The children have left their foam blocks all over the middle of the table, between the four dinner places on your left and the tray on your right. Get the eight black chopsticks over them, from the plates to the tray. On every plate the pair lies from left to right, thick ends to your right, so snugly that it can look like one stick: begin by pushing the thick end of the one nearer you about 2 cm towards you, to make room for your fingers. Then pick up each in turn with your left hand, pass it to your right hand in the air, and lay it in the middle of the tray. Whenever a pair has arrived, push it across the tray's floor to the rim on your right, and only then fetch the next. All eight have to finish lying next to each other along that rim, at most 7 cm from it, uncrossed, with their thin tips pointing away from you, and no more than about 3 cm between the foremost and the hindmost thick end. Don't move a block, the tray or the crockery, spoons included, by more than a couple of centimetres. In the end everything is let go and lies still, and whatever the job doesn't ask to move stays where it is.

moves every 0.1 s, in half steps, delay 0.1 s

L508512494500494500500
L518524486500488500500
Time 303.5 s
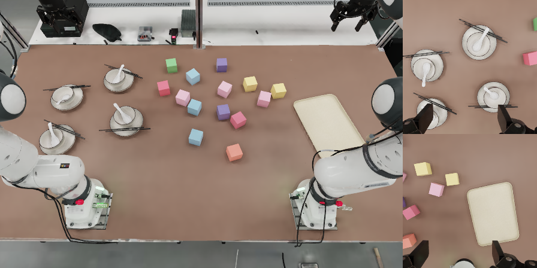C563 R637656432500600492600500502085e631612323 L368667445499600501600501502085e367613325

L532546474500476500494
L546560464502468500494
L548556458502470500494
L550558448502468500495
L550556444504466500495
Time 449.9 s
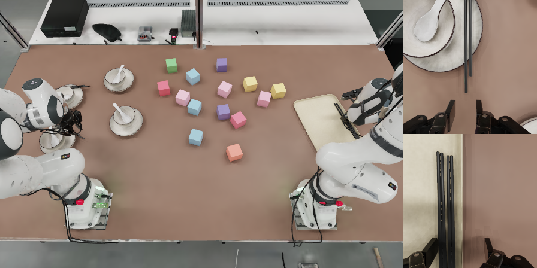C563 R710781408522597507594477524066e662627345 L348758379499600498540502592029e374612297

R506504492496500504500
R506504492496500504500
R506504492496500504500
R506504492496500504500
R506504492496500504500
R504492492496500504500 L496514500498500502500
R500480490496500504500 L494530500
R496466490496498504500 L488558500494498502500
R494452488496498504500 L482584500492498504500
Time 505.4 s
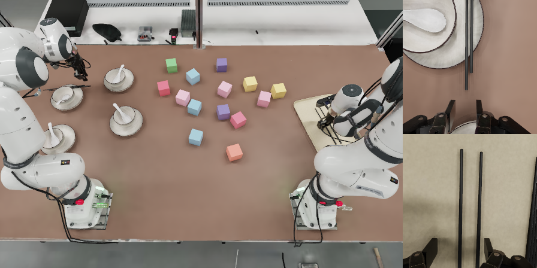C563 R674780397521598505594479527065e647619339 L338758465500600500485500599029e357633362

R498514506500506502500
R498514506500506502500
R498514506500506502500
R498514506
R498514504
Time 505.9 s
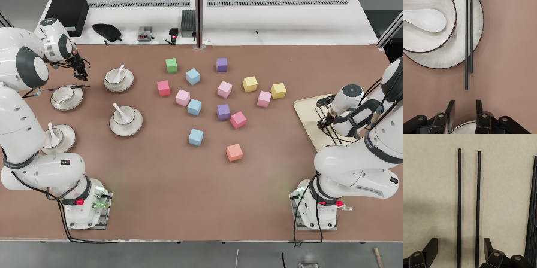C563 R674780397521598505594478526065e648619339 L338758465500600500485500599029e357633362

R496514504
R496510504
R496506504
hold
hold
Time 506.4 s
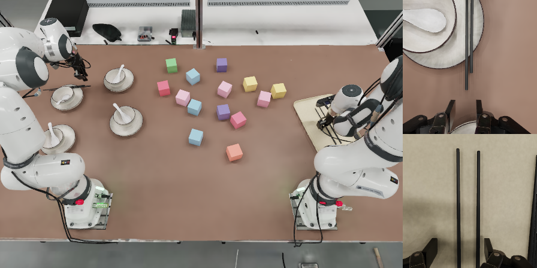C563 R674781398520598505595479525066e648620341 L338758465500600500485500599029e357633362

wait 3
R508500500
R516500502
R526500504
R534498506
R540500506
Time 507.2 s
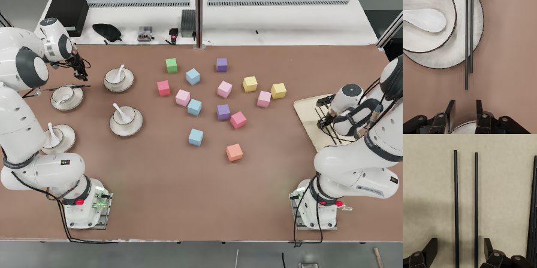C563 R675781398520598505595479524066e649621342 L338758465500600500485500599029e357633362

R544500506
R546500504
R546500504
R544500502
R544500502
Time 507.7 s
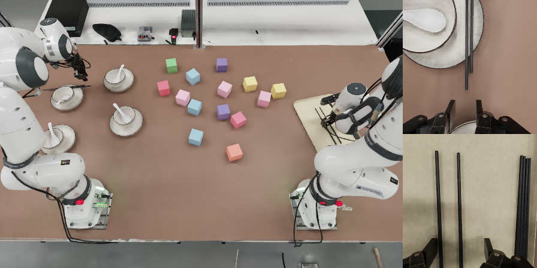C563 R681781400521598505595479523066e651622342 L338758465500600500485500599029e357633362

R542500504
R542500504
R542500504
R540500504
R540500504
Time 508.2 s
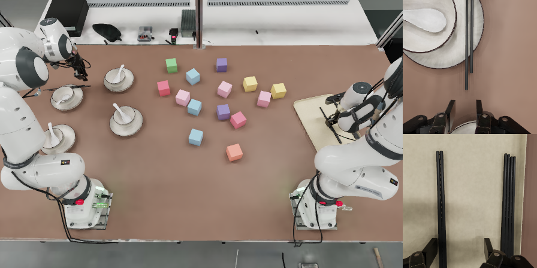C563 R687781402521598505595479523066e653623343 L338758465500600500485500599029e357633362

R538500506
R538500506
R540500506
R540500504
R540500504
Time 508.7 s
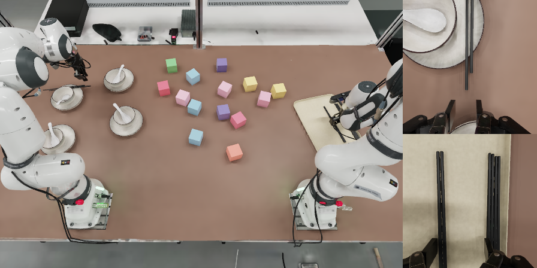C563 R693781403521598506595479523066e656624343 L338758465500600500485500599029e357633362

R540500504
R540500504
R540500504
R540500504
R540500502
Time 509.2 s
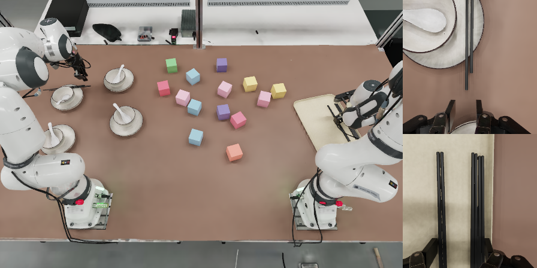C563 R699781405521598506595478523066e658625344 L338758465500600500485500599029e357633362

R536500502
R532500500
R528500500
R526500498
R522500498
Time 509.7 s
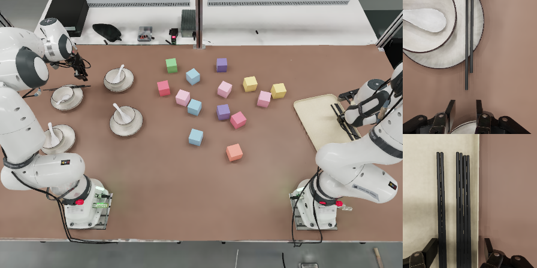C563 R704781406521598506595478523066e660626344 L338758465500600500485500599029e357633362

R522500496
R524500498
R520500496
R516500496
R512500494
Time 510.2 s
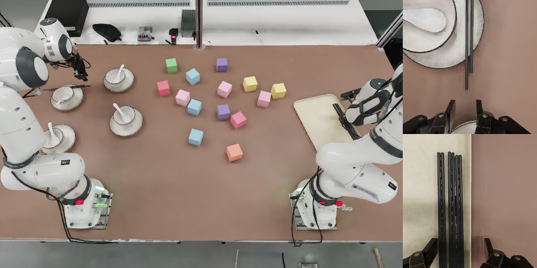C563 R707781407521598506595478523066e662627344 L338758465500600500485500599029e357633362

R510500494
R508500492
R508500492
R508500492
R508500494
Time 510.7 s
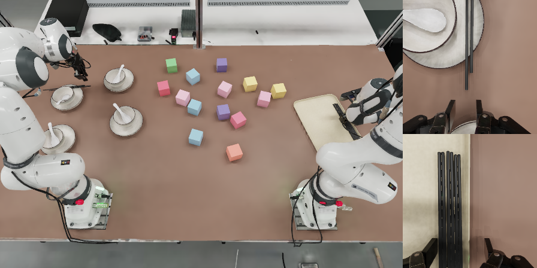C563 R707781407520598506595479524066e662627344 L338758465500600500485500599029e357633362

R504500496
hold
hold
hold
R496488498 L494516498
R494476498 L490530498
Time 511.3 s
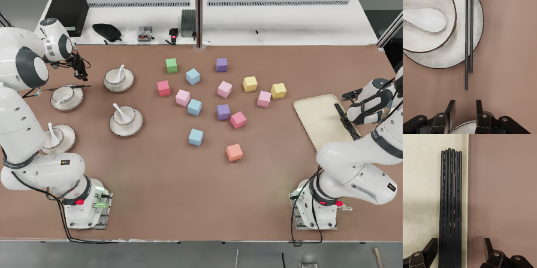C563 R708781406520598505595479525066e663627343 L338758465500600500485500599029e357633363

R490462498 L484558494
R486448496 L476584492
R488446496 L478578494
R478428490500500504500 L482576496
R468418482500500508500 L488564498
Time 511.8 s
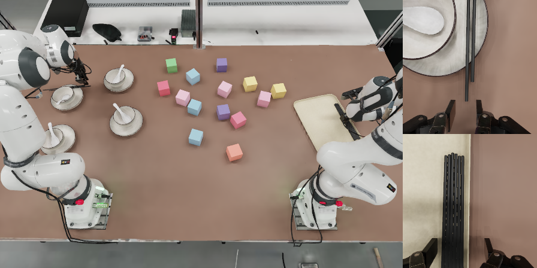C563 R707780407518598504595482525066e662626342 L335767464500600500484500599029e356636365

R466420478500500508500 L492548500
R468422474498500506500 L494540502
R472430470498500504500 L496536502
R476444474 L496528504
R486456478 L496520504
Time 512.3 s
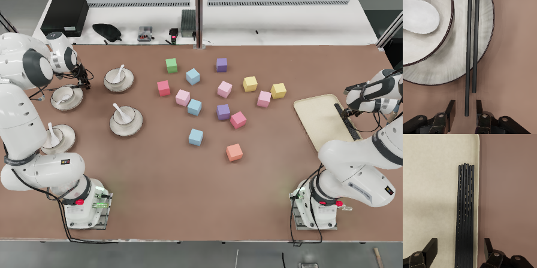C563 R702771407509600502596490525066e659621336 L334775464500600500483500599029e355640368

R492468480 L496514504
R496472480 L496508500500508500500
R498474482 L498508494500510500500
R498474484 L498508488500512500500
R498474488 L498508484500514500500
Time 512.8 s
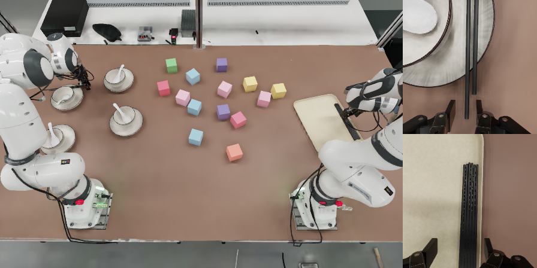C563 R701770406509600502596491525066e656620334 L334776464500600500485500599029e355640369

R500476492 L500506478500514500491
R500482496 L500504474500514500491
R500490500 L502502472500514500485
L502498470498516500493
R500504504 L502494472498512500494
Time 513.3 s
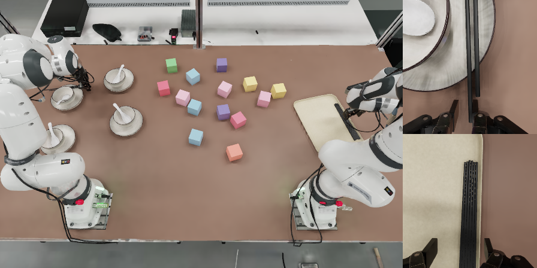C563 R700766404511599502596488525066e653617331 L334778462500600500490500599017e355640369

R502508506 L500490476500510500500
R502508506 L500486480500508500500
R502508506 L498486482500508500500
R502508506 L500486482500506500500
R502508506 L500488482500506500500
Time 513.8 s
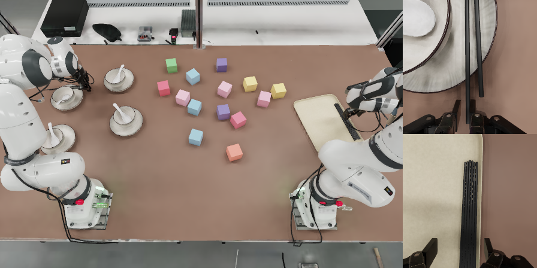C563 R700765404511599502596488525066e652617331 L335779461500600500493500600013e354640368

R502508506 L500490484
R502508506 L500492488
R502506506 L498496494
R502504506
R504502506
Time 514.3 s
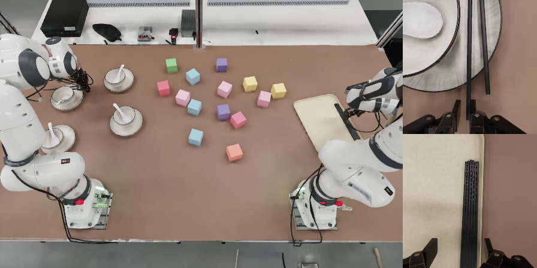C563 R700766404511599502596489525066e653618331 L335777458501600500495500600013e354638367

R504500506 L498504504
R504500504 L498504504
L498504504
L498504504
L498504504
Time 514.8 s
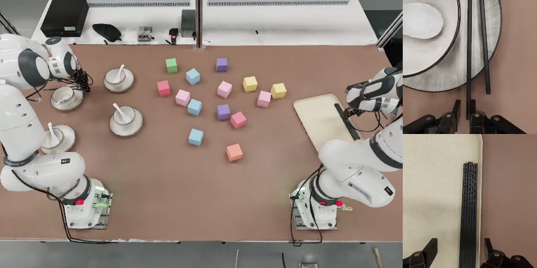C563 R700766405511599503596489525066e653618332 L335777458500600500495500600013e354638366

L498504504
L498504504
L500504504
L500504504
L500504504
L500504504
L500504504
L500502504
L500502504
L500500504
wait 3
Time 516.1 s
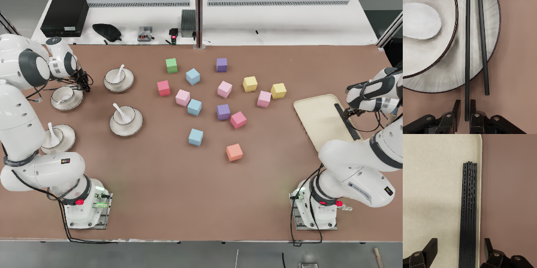C563 R701766405511599503596489525066e654618332 L334777459500600500495500600013e354638367

hold
R480494502500500504500 L500500498498500500486
R462488506 L500500498498500500486
R434480510498500508495 L500498498498500500487
R412470512496498510495 L500498498498500500494
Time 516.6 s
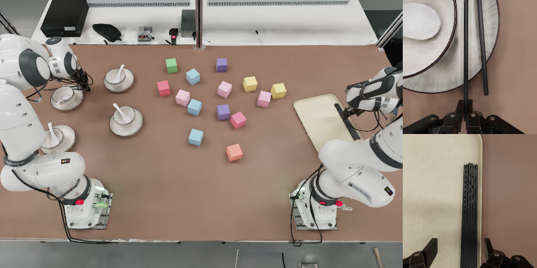C563 R699766406510599503597490523065e653618332 L334777459500600500495500600006e354638367

R416468506494496508495 L500498498498500500494
R412458502494494506500 L500486496498500500494
R410454498494494506500 L500476498
R420456492494494506500 L500472498
R416456492496494506493 L502460496
